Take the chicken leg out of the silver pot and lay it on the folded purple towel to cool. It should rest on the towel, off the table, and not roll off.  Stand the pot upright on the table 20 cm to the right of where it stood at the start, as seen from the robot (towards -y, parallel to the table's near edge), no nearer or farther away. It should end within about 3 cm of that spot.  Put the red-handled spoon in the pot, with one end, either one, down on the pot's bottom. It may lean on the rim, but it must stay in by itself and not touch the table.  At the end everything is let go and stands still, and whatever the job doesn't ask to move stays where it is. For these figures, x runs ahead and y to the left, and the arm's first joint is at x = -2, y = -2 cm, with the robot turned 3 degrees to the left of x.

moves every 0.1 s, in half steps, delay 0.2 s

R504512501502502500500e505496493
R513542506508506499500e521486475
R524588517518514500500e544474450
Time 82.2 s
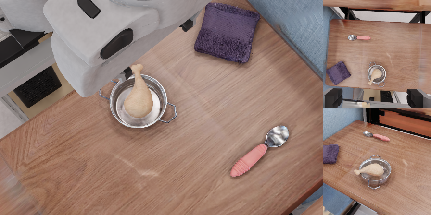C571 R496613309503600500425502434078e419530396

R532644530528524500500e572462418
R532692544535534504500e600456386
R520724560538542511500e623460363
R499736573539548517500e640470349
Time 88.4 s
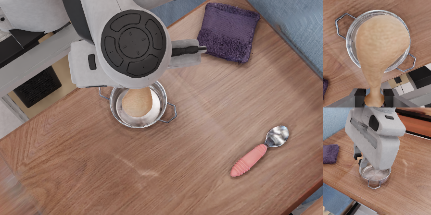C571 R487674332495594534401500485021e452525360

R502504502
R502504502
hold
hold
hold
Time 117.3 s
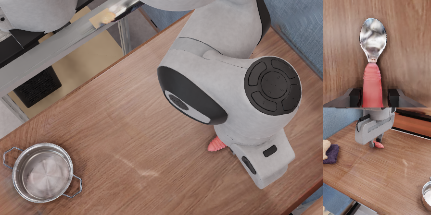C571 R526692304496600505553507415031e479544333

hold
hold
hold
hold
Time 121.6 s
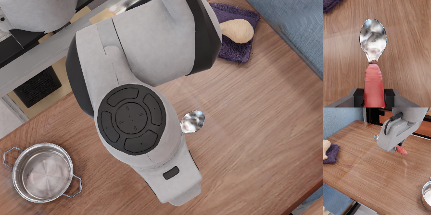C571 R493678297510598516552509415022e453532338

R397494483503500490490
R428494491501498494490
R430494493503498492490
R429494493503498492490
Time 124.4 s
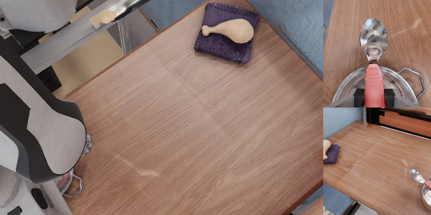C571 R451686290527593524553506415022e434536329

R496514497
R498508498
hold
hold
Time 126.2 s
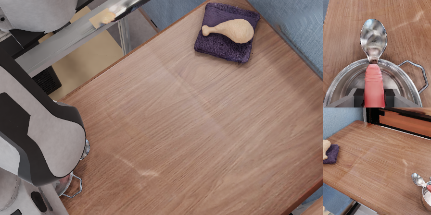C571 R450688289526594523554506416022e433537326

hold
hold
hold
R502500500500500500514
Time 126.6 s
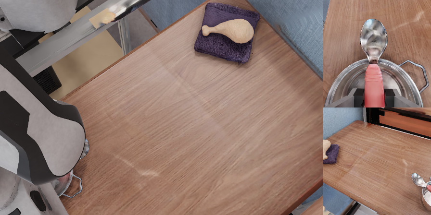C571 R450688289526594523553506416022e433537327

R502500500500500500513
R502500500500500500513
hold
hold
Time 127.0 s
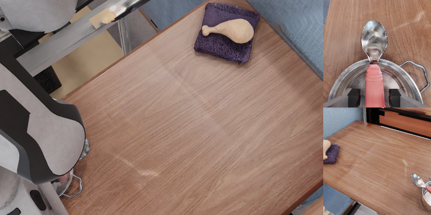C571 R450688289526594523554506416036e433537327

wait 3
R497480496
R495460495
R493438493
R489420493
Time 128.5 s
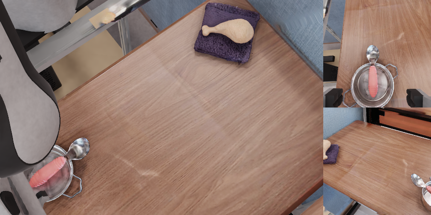C571 R448663285526594521553505415077e440526350

R491504507
R491502505
R492502503
R494500501
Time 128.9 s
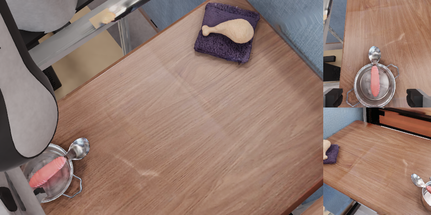C571 R448663286525594522553506416077e440526351

hold
hold
hold
R501500496
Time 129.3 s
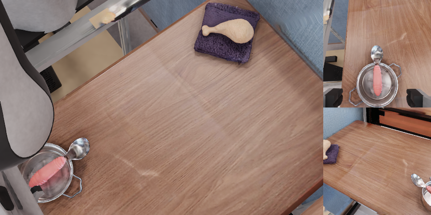C571 R447664287525594523553506415077e440526351

R501500496
R501500496
R501500496
hold
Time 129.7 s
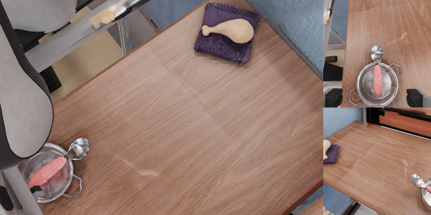C571 R447663286525594523553506415077e440526351

hold
hold
hold
hold
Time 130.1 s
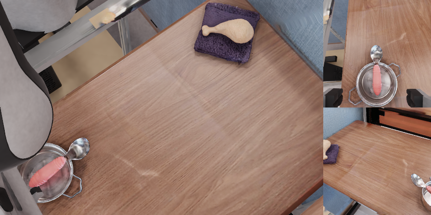C571 R447663286525594523553506416077e440526351

hold
hold
hold
hold
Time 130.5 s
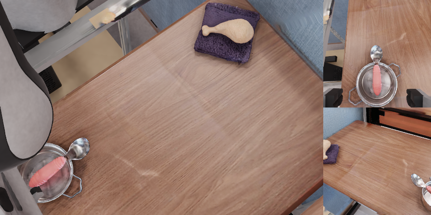C571 R447663286525594523553506416077e440526351

done
